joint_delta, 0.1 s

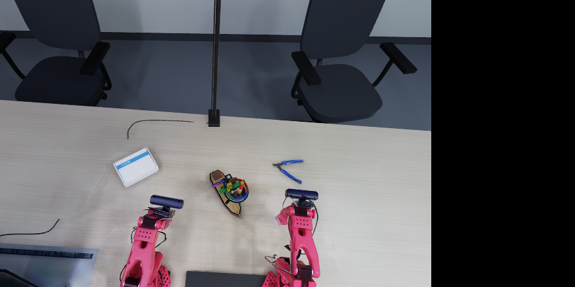R joints 3 -30 31 74 -57, 176 -207 92, 26 -2 -97, -44 89 -14, 5. L joints 7 -55 51 66 90, 163 176 94, 47 -3 -88, -15 -99 -4, 18. Camera -105 24 878, 57 0 -82, 4 -100 3

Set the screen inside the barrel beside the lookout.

R455297625480451495 L500500500500500499
